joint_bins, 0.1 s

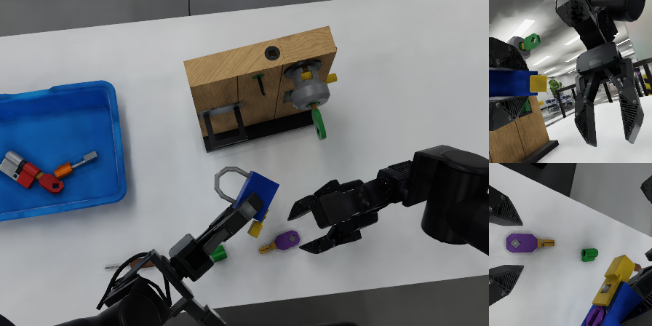R joints -44 -35 85 -64 -11 -8 45, 342 -80 54, -15 57 -81, 97 25 0, 50. L joints -42 33 -113 -71 -43 27 54, 389 8 164, 59 -81 2, 26 17 -95, 28. Camera 233 38 1178, 22 -2 -98, -11 -99 0

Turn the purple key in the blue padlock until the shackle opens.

130 135 128 139 129 123 127 120 128 128 128 128 128 128 128 0
